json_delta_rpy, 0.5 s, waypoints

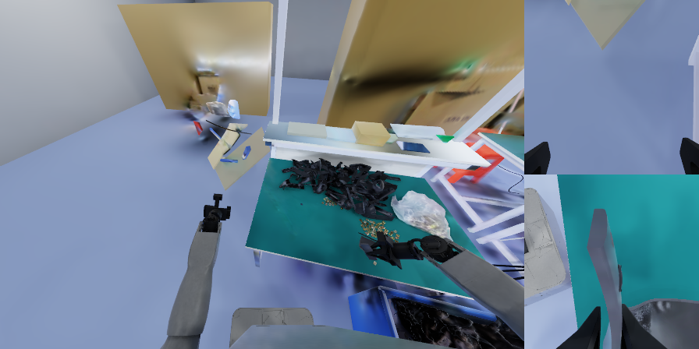R 352 -405 120, 19 57 -80, 92 -39 -6, 13. L 595 305 83, 78 11 -62, 1 -99 -17, 89. Base. Camera 157 60 817, 69 0 -72, 0 -100 0

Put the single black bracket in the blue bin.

{"right": {"position": {"x": -68.6, "y": -36.0, "z": -2.5}, "rotation": {"roll": 0.2, "pitch": 0.4, "yaw": -7.2}, "grip": 0.09}, "left": {"position": {"x": 0.1, "y": 0.0, "z": 0.1}}}
